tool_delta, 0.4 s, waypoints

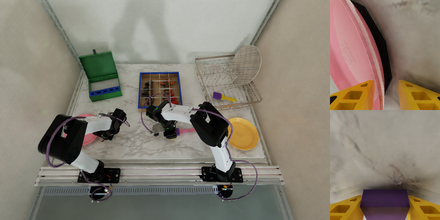R 59 838 347, 28 96 2, -10 1 99, 41. L -354 834 334, -66 73 17, 72 68 -15, 24. Camera 854, 2 86 51, 100 -2 0

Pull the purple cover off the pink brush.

R494505481499500499459 L499496493503500500510
